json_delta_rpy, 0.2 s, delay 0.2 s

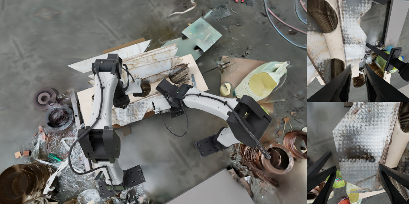R 263 -108 28, 17 0 -99, 99 -2 17, 98. L 315 113 137, -25 1 -97, -97 -1 25, 32. Camera 81 58 892, 25 -9 -96, -36 -93 0

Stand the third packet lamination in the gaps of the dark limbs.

{"right": {"position": {"x": 3.8, "y": 0.1, "z": -0.5}, "grip": 1.00}, "left": {"grip": 0.34}}
